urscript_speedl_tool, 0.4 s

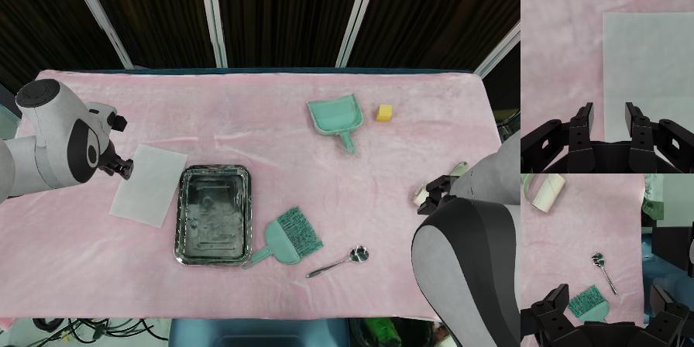R 260 533 113, 0 100 -4, -8 -4 -100, 85. L -366 775 336, 0 100 0, 97 0 -26, 35. Camera 833, -1 92 39, 100 1 0

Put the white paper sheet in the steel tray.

speedl(in_tool([0.000, 0.000, 0.000, 0.00, 0.00, 0.00]), a=5) # right
rq_move(0) # right
speedl(in_tool([0.000, 0.000, -0.001, 0.00, 0.00, 0.00]), a=5) # left
rq_move(148) # left
